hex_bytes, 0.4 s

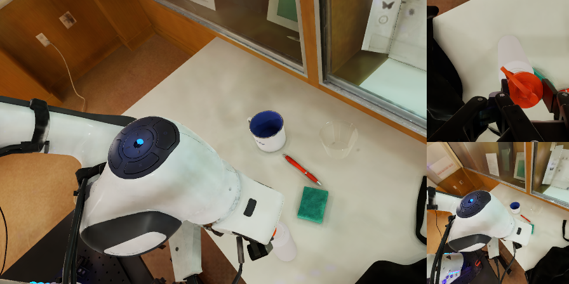R -89 521 160, 14 99 4, -26 -1 97, 41. Camera 730, -28 78 56, 94 34 0

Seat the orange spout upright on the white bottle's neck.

8157ED884800800800FC1
